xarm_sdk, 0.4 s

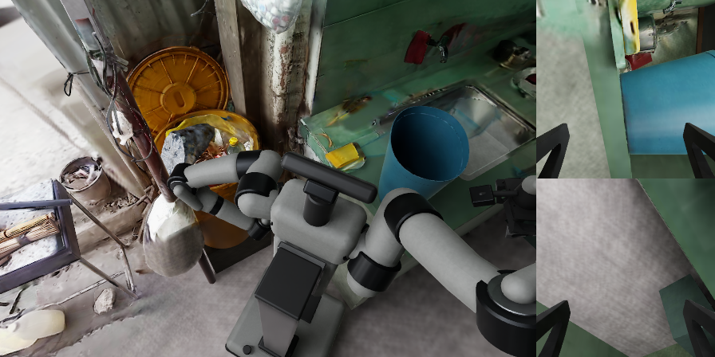R 273 -392 303, 5 -10 -99, 94 33 1, 90. L 303 74 3, 89 -45 7, -11 -5 99, 90. Base. Camera -293 -61 991, 49 27 -83, 47 -88 -1
right.set_servo_cartesian([272.8, -392.1, 302.9, 179.3, 6.5, 109.3])
right.set_gripper_position(845)
left.set_servo_cartesian([303.5, 74.4, 3.5, 85.8, -5.5, 63.7])
left.set_gripper_position(846)
base.move(0.0, 0.0, 0.0)

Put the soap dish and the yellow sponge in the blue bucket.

right.set_servo_cartesian([273.0, -391.9, 302.6, 179.3, 6.5, 109.4])
right.set_gripper_position(850)
left.set_servo_cartesian([356.7, 87.8, 4.5, 87.8, -2.0, 68.7])
left.set_gripper_position(850)
base.move(0.1, 0.0, 0.0)
